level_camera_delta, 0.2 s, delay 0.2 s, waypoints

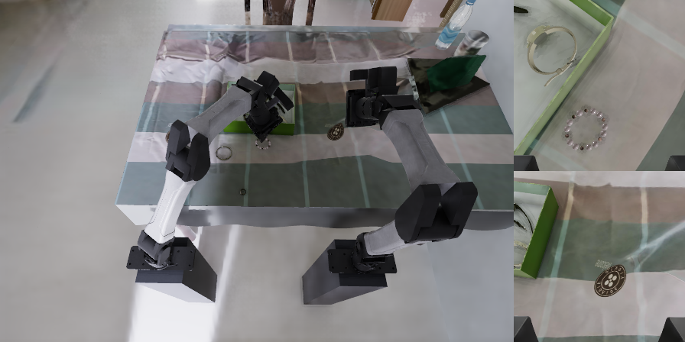R 291 676 551, -6 74 67, 100 0 8, 30. L 5 797 586, 29 94 18, 53 0 -85, 32. Camera 886, 0 87 49, 100 0 0

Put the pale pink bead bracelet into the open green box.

R501500500500500500501 L502506495502503500501
